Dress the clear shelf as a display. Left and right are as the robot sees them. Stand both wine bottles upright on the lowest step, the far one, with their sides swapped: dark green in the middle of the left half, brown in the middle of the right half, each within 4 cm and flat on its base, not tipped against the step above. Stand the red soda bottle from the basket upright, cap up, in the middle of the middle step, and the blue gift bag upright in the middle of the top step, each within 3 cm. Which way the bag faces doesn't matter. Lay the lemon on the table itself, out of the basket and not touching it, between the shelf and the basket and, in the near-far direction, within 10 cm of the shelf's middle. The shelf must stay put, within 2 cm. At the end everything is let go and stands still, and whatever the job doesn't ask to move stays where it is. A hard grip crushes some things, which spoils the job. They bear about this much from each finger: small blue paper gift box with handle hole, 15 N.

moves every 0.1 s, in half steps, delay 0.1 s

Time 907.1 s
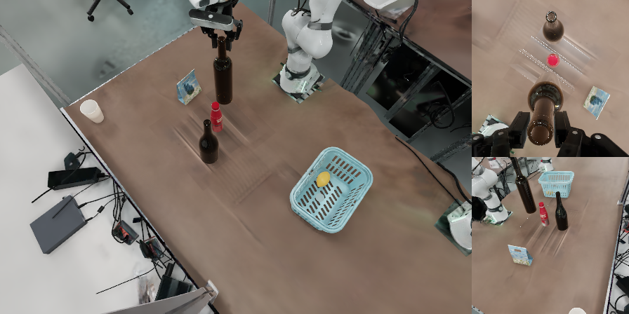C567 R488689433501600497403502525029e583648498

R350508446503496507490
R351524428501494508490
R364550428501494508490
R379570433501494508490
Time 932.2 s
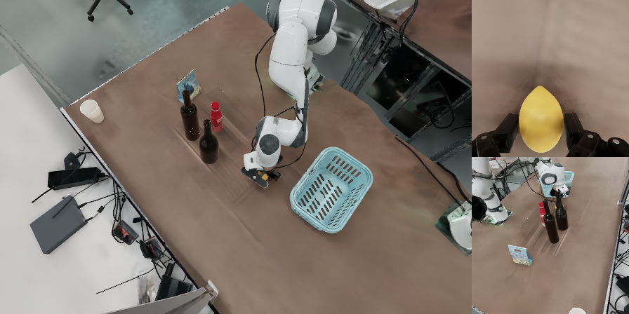C567 R532813363505600505419500559052e551666446

R501494506500500500513
R501494506500500500513
R502494505500500500510
R502496505
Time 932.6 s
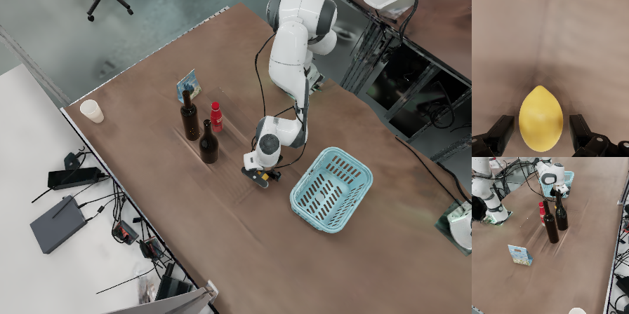C567 R532812363504600506419500559065e551666446

R502498504
hold
hold
hold
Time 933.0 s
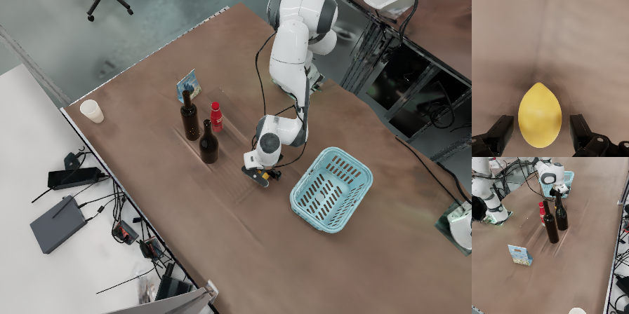C567 R532812363504600506419500559065e552665447

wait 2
R499490498
R500476500
R498448501
R497424503
R498398505
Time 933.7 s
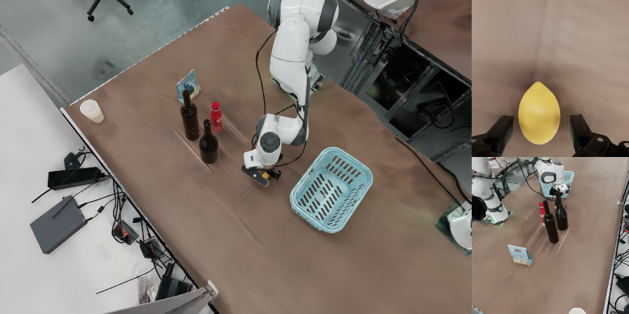C567 R532810364504600506419500559065e552664447

R499380507
R501366508
R501358508
R500352509
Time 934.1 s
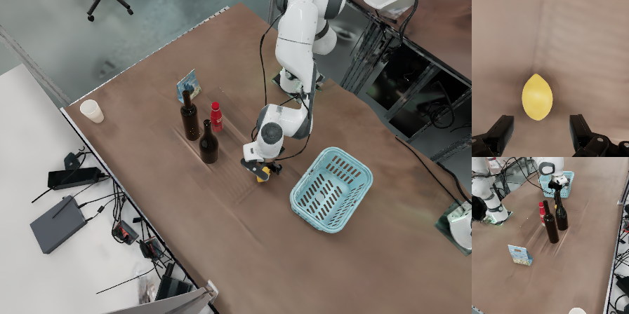C567 R530792365502600506420498560065e558658457

R498348510
R487368521
R478390534498498495500
R458428560
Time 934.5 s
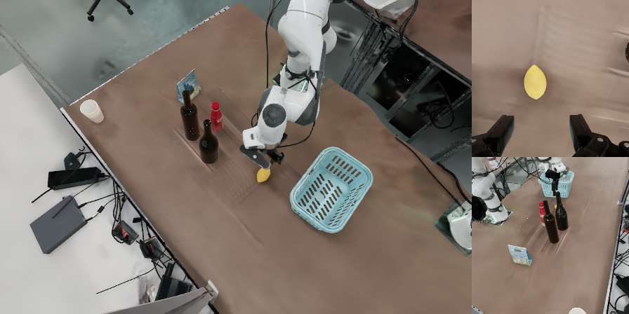C567 R529773368502600507420498560065e564652466

R444456581
R427478613496500495500
R418488636496500495500
R413492651494500496500
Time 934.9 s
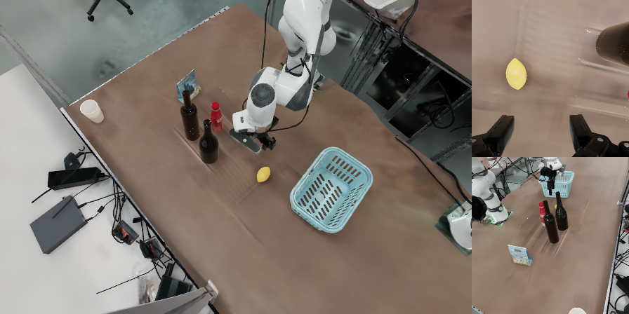C567 R518763381502600507420497560065e568649477

R412492654493500499500
R411496652491500500500
R409500647489500500500
R406508644490498502500
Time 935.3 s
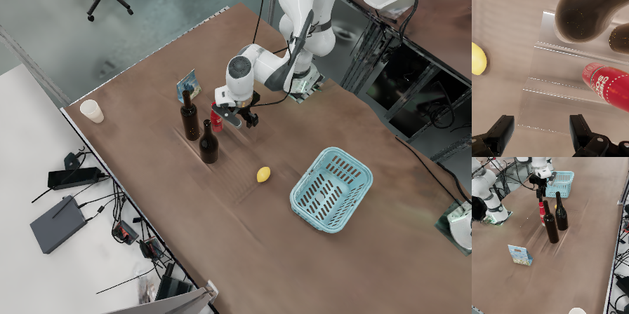C567 R504762406504600507422499562065e572648487

R401512644491498504500
R395516644493498505500
R390520644494498507500
R382518639496498506500
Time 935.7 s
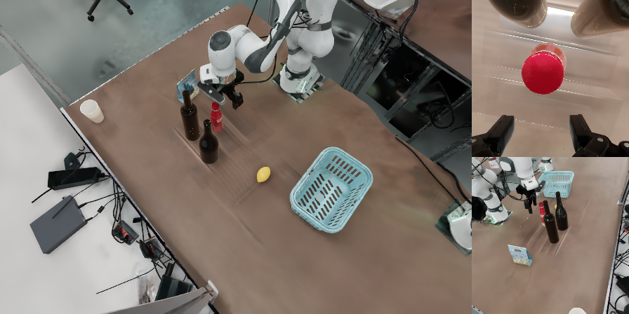C567 R490764430505600503423501564065e575647494

R376518635496498506500
R363516627498498505500
R352518621499498507500
R338522614502498505500
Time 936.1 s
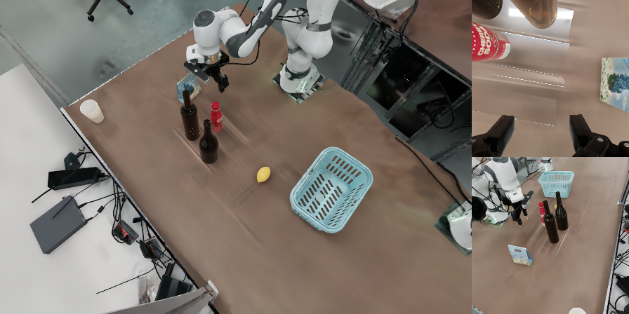C567 R475766451503600499424502565065e573648496

R326524611
R331524593505496502500
R340526579
R368524549
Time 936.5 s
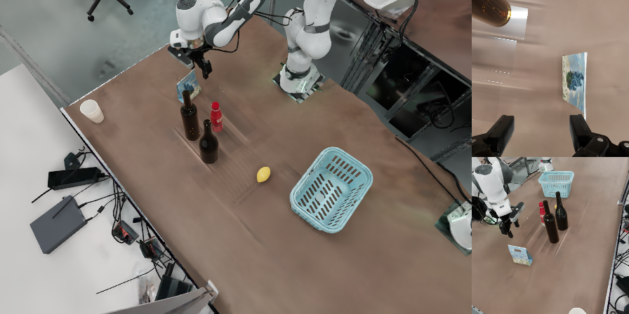C567 R456766470500600500424500565065e564648493

R396520528500498500500
R428516510
R452510499
R465508496
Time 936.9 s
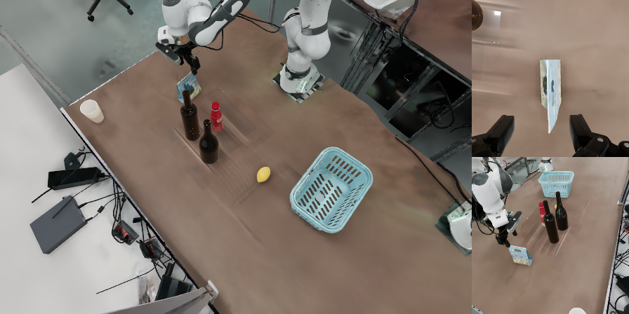C567 R444768476500600501425500566065e554650489

R472506495
R473506494
R473506494
R475506498
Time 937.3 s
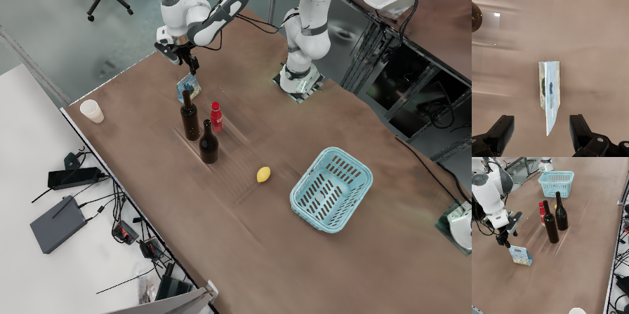C567 R443768475500600500424500566065e553651489

R480508500
R487508501
R496504500
hold
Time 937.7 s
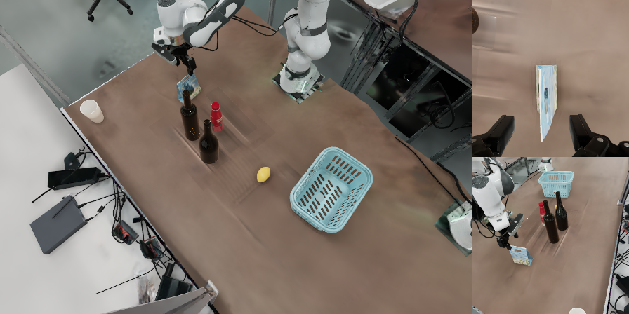C567 R440770475500600500424500565065e550651487

R505496498
R507494497
R507494497
R507494497
R507494497
R507494497
R505494498
R506494499
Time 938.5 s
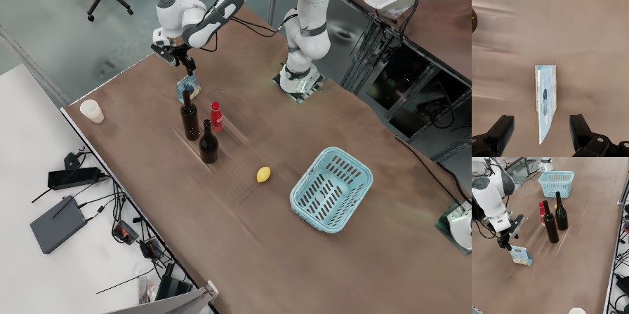C567 R440770475501600500424500565065e549652487

R504494500
R504496500
R504500500
R504502500
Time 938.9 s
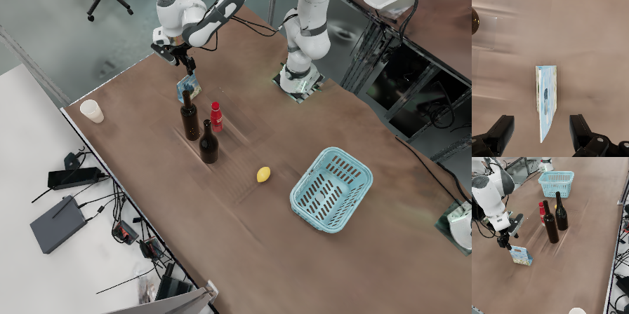C567 R440769475500600500424500565065e550652487

R504504500
R504504500
hold
hold
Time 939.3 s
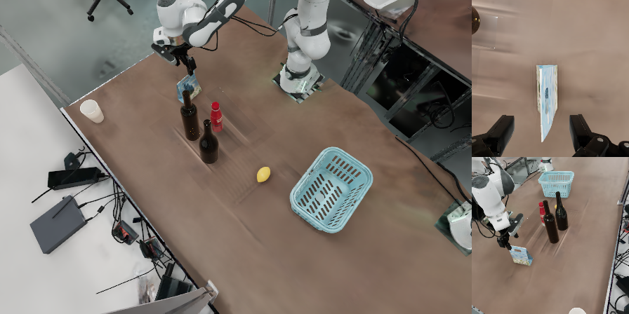C567 R440769475501600500424501565065e550651487

hold
hold
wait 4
R496514500500500500461
R496528500500500500461
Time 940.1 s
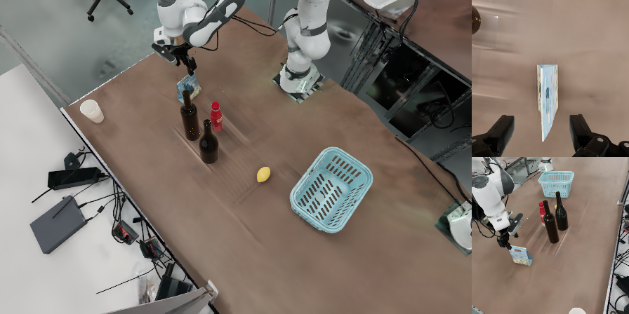C567 R441769475501600500424501565065e550651487

R495550498500500500461
R495570498500500500473
R493576499502500499484
R489580500
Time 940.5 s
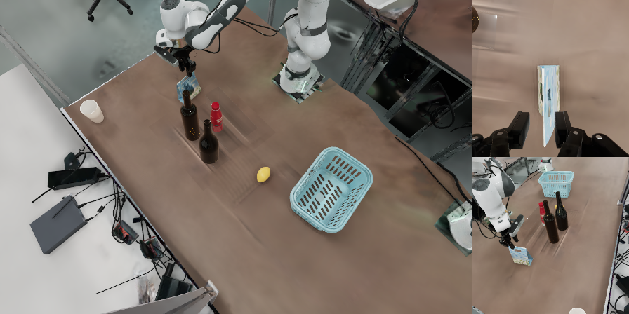C567 R442774474500600499424500565028e550652487

R486568502
R483556501
R481538502
R483526501
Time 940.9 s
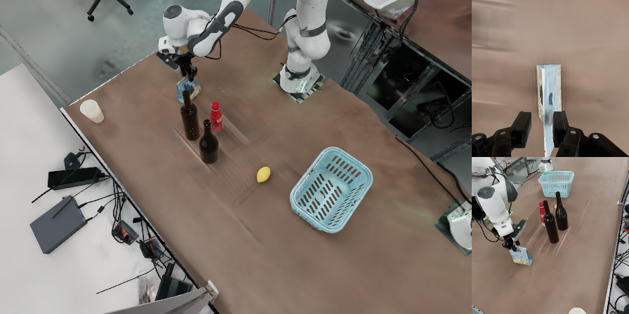C567 R442781474500600500425500566026e546653485

R484518503
R484514503
R484514503
R484514503
R485514500
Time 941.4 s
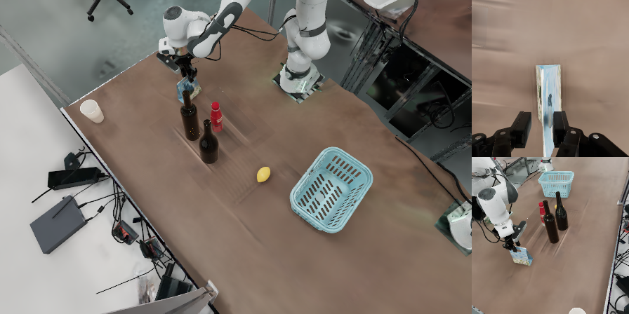C567 R442783474500600500425500566026e545653485

R486512502
R487508501
R491504500
R496498500
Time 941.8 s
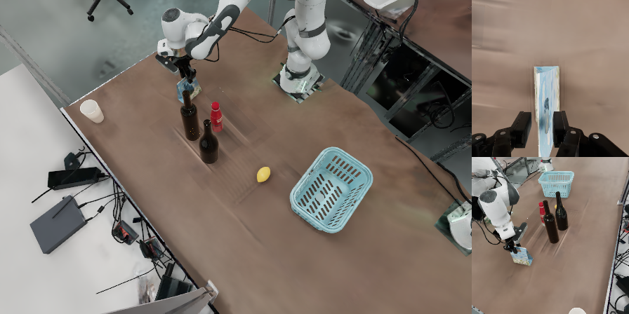C567 R440785474500600500424500565026e543654484

R500496500
R504494500
R506494499
R507496501
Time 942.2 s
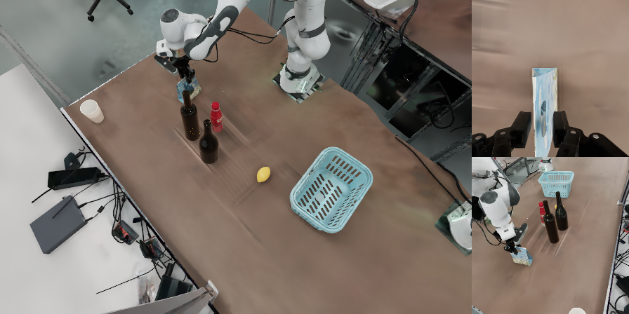C567 R439785474500600501424500565026e542655483

R507496501
R507496501
R507496501
R507496501
R507496501500500500485
R507496501500500500485
R506496499500500500486
R506496499
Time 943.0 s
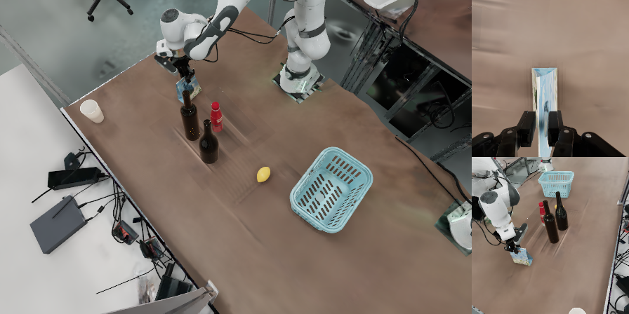C567 R439785474500600501424500565015e542655483

R506496499
R506496499
R504496500
hold
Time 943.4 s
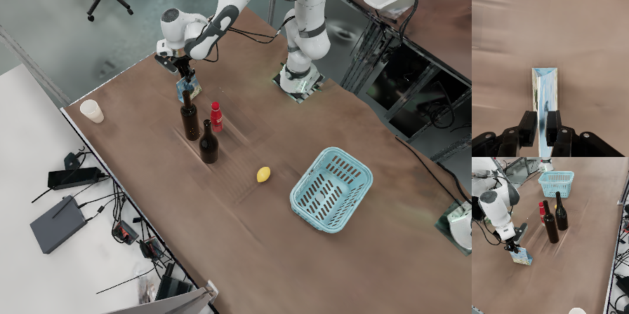C567 R440784474500600500424500565011e543654484

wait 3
R498494501
R498486501
R498468501
R498450501
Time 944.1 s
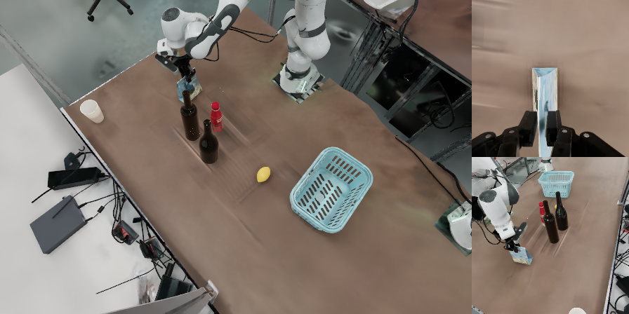C567 R440783474500600500424500565011e544654484

R496446502
R493450503
R493468505
R492484506
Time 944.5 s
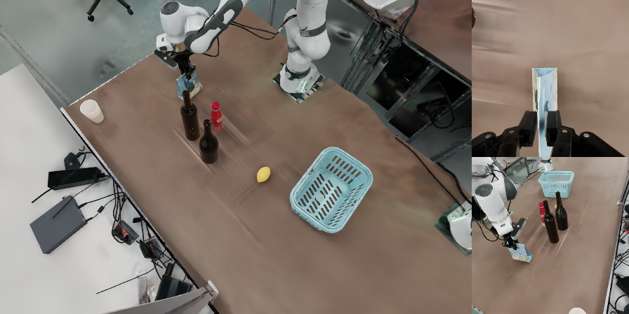C567 R441777474500600498423501564011e547652486

R492496506
R490500507
R489500505
R489500505
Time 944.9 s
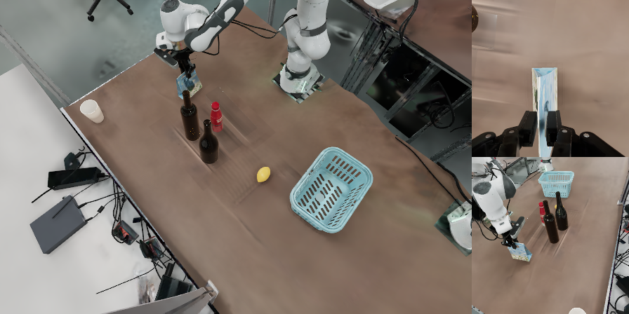C567 R441775474500600498423501564011e548652486

R491500504
R490502502
R492502501
R492504501
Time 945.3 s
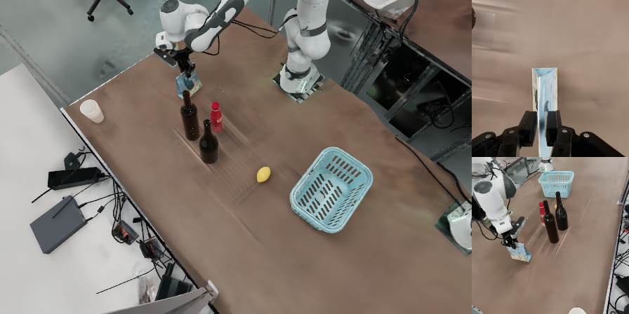C567 R441775474500600500424500565011e548652486

R494506501
R495508502
R496508502
R496506502
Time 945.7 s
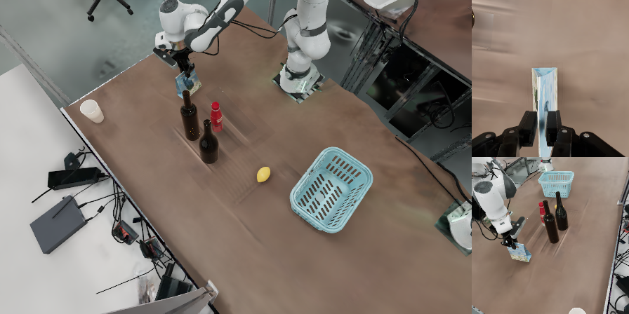C567 R440775474500600500424500565011e548652486

R497502499
hold
hold
hold
